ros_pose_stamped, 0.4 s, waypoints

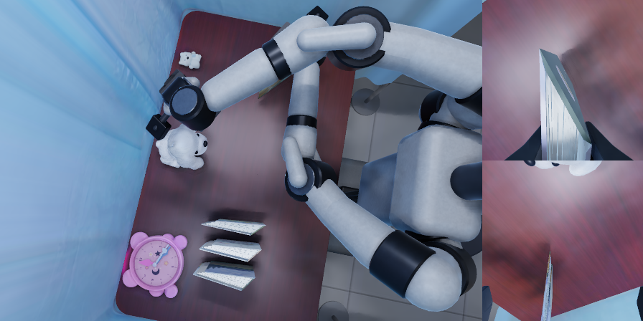R 505 -109 316, -9 -13 -99, 83 -56 0, 90. L 283 -355 195, -20 -28 -94, -81 59 -1, 22. Camera 349 113 1085, 3 -14 -99, -98 -18 -1
right_pose: {position: {x: 0.5054, y: -0.1095, z: 0.3162}, orientation: {x: 0.880, y: 0.469, z: -0.070, w: 0.035}}
right_gripper: {position: 0.0900}
left_pose: {position: {x: 0.2832, y: -0.3555, z: 0.1955}, orientation: {x: 0.443, y: -0.879, z: 0.082, w: 0.153}}
left_gripper: {position: 0.0218}

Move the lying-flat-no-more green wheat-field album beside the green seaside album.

right_pose: {position: {x: 0.5051, y: -0.1097, z: 0.3159}, orientation: {x: 0.880, y: 0.469, z: -0.070, w: 0.035}}
right_gripper: {position: 0.0899}
left_pose: {position: {x: 0.2986, y: -0.2178, z: 0.1943}, orientation: {x: 0.312, y: -0.934, z: 0.058, w: 0.162}}
left_gripper: {position: 0.0000}
